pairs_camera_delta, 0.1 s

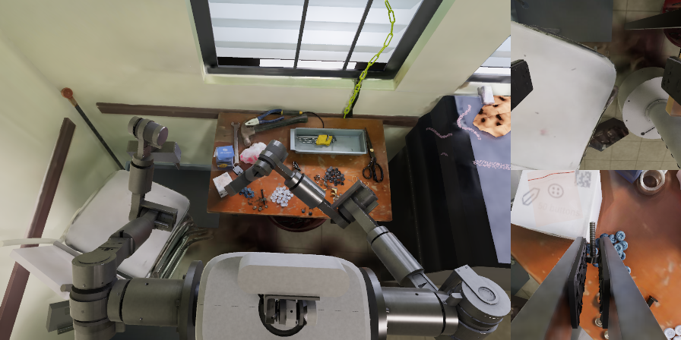R -67 50 1222, -29 18 94, 75 -58 34, 7. L -356 -17 1202, 0 36 93, 100 2 -1, 94. Camera 1251, 0 -39 -92

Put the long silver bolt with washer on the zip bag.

R: position x=-30 y=-5 z=-10 rotation rx=-0.1 ry=-1.0 rz=+5.8 grip=-4 | L: position x=-1 y=-2 z=+0 rotation rx=+0.0 ry=+0.0 rz=+0.0
